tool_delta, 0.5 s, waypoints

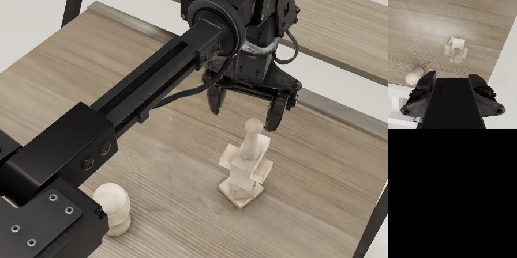R 54 400 347, -3 100 -1, 94 2 -34, 51. Camera 601, 0 78 62, 100 0 0

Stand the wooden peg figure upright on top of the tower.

R492498494500501500501
